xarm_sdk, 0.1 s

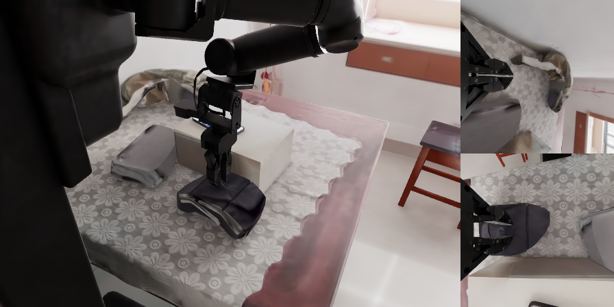R 192 -202 114, 0 0 -100, 99 -12 0, 26. L 292 277 143, 76 9 -64, 12 -99 0, 3. Camera -463 -568 749, 72 37 -59, 46 -89 1
right.set_servo_cartesian([192.5, -201.8, 114.3, -180.0, 0.0, 83.0])
right.set_gripper_position(218)
left.set_servo_cartesian([292.1, 277.5, 142.9, 179.9, -50.3, 7.1])
left.set_gripper_position(23)

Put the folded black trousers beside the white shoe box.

right.set_servo_cartesian([194.1, -195.1, 100.9, -179.9, 0.1, 83.3])
right.set_gripper_position(0)
left.set_servo_cartesian([292.5, 283.3, 149.2, 180.5, -51.2, 7.2])
left.set_gripper_position(31)
